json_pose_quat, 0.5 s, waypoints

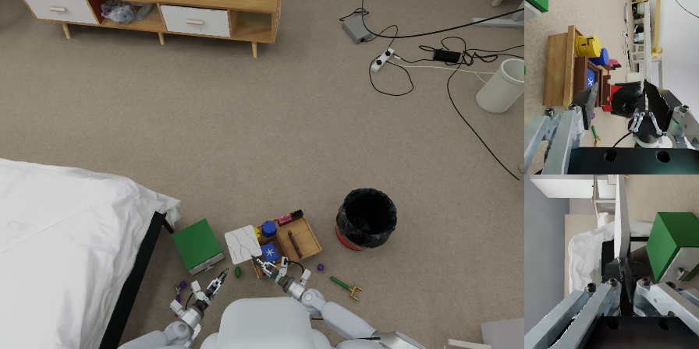R 390 43 286, 62 78 0, -1 1 -100, 7. L 336 153 255, 80 -56 -23, 10 -25 96, 55. Camera 46 -5 1562, 50 0 -87, -3 -100 -1
{"right": {"position": [0.390, 0.043, 0.286], "rotation": [0.670, -0.665, 0.236, -0.231], "gripper": 0.007}, "left": {"position": [0.336, 0.153, 0.255], "rotation": [0.529, 0.719, 0.311, 0.326], "gripper": 0.055}}

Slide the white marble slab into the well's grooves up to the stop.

{"right": {"position": [0.317, -0.055, 0.251], "rotation": [0.669, -0.673, 0.229, -0.217], "gripper": 0.000}, "left": {"position": [0.325, 0.136, 0.241], "rotation": [0.412, 0.837, 0.235, 0.272], "gripper": 0.056}}
